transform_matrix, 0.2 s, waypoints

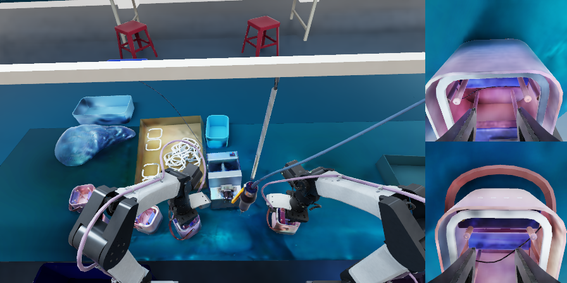R 234 -181 66, 1 13 -99, 99 -16 -1, 32. L 226 192 67, -2 1 -100, -83 -56 1, 32. Camera -124 65 854, 68 3 -73, 0 -100 -3
right matrix: 0.163 0.987 0.007 0.234 0.978 -0.163 0.127 -0.181 0.126 -0.013 -0.992 0.066; gripper: 0.032
left matrix: 0.562 -0.827 -0.022 0.226 -0.827 -0.562 0.010 0.192 -0.021 0.012 -1.000 0.067; gripper: 0.032

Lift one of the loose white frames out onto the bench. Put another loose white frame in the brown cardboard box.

right matrix: 0.165 0.986 0.021 0.236 0.977 -0.166 0.131 -0.181 0.133 -0.001 -0.991 0.065
left matrix: 0.576 -0.817 -0.010 0.230 -0.817 -0.576 0.005 0.191 -0.010 0.005 -1.000 0.066
